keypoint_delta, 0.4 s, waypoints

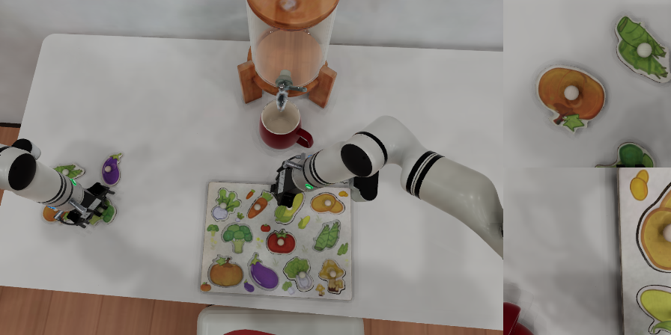R 8 820 194, -39 92 5, -13 0 -99, 0. L -365 821 156, -1 100 0, 61 0 79, 12. Camera 836, -5 96 28, 100 5 0

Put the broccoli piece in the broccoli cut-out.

L510476497492499491508499510
